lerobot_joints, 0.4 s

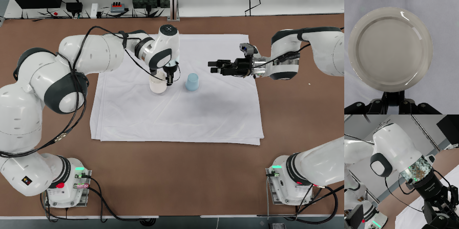R joints 23 5 -5 -145 107 100 -110, 407 -139 282, 3 100 -2, 77 -4 -63, 89. L joints -42 39 -6 -93 3 130 -138, 471 30 70, -4 0 -100, 100 -3 -4, 18. Camera -110 17 1029, 37 1 -93, -1 -100 -1
{"right_j1.pos": 22.8, "right_j2.pos": 4.5, "right_j3.pos": -5.3, "right_j4.pos": -144.8, "right_j5.pos": 106.6, "right_j6.pos": 100.2, "right_j7.pos": -110.3, "right_grip.pos": 100, "left_j1.pos": -41.7, "left_j2.pos": 39.0, "left_j3.pos": -6.4, "left_j4.pos": -93.0, "left_j5.pos": 3.3, "left_j6.pos": 129.9, "left_j7.pos": -137.7, "left_grip.pos": 20}

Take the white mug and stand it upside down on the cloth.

{"right_j1.pos": 22.7, "right_j2.pos": 4.5, "right_j3.pos": -5.3, "right_j4.pos": -144.8, "right_j5.pos": 106.6, "right_j6.pos": 100.2, "right_j7.pos": -110.3, "right_grip.pos": 100, "left_j1.pos": -43.0, "left_j2.pos": 40.8, "left_j3.pos": -5.7, "left_j4.pos": -91.9, "left_j5.pos": 5.1, "left_j6.pos": 132.0, "left_j7.pos": -137.7, "left_grip.pos": 0}
